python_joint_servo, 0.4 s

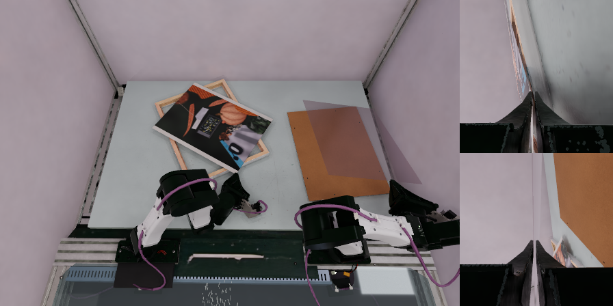R joints -90 52 23 -16 -69 53, 171 -468 178, 93 -25 -26, -22 16 -96, 2. L joints -65 125 25 82 -30 81, 266 13 30, 80 -53 -27, -22 15 -96, 2. Camera -167 14 959, 50 3 -87, 1 -100 -2
right.servo_j([-1.564, 0.909, 0.396, -0.279, -1.202, 0.925])
right.gripper.move(0.002)
left.servo_j([-1.134, 2.181, 0.439, 1.432, -0.529, 1.421])
left.gripper.move(0.002)

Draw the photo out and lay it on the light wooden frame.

right.servo_j([-1.541, 1.004, 0.250, 0.025, -1.182, 0.904])
right.gripper.move(0.000)
left.servo_j([-1.144, 2.165, 0.420, 1.430, -0.534, 1.428])
left.gripper.move(0.017)
